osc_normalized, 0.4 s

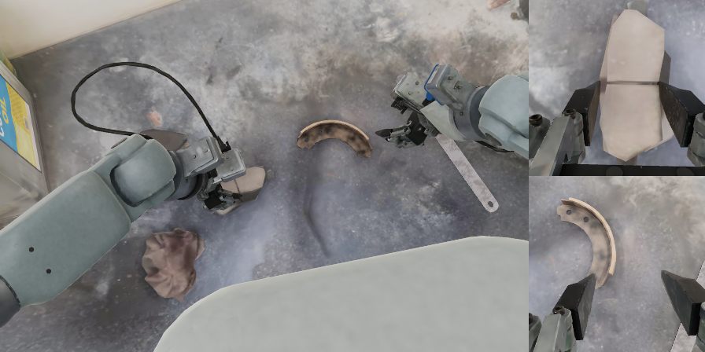R 420 -249 105, 34 35 -88, 72 -69 0, 57. L 379 29 33, 8 -41 -91, -98 -20 0, 47. Camera 86 32 1212, 24 -5 -97, -20 -98 0

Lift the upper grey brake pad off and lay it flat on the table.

[0.000, 0.000, 0.000, 0.000, 0.000, 0.000, -0.14, -0.142, -0.217, 0.126, -0.005, 0.000, 0.132, 0.99]
